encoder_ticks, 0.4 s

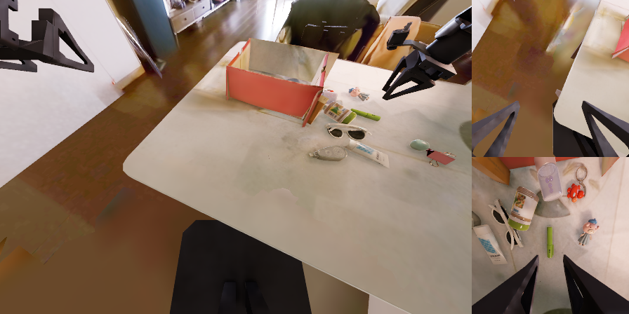R joints -104 63 111 -77 -92 51 70, 561 -393 89, 7 18 -98, 88 -47 -2, 39. L joints 85 -74 -65 132 78 56 -89, 477 333 195, 51 0 -86, 1 -100 0, 99. Torso joints 160. Base. Camera 217 26 328, 50 -1 -87, 0 -100 1
861,2770,3310,1177,1000,2623,2848,39,3012,1209,1308,3548,2930,2688,1040,99,160,0,0,2048

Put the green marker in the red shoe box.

861,2767,3312,1172,1023,2616,2837,40,3012,1209,1308,3548,2930,2688,1040,99,160,0,0,2048
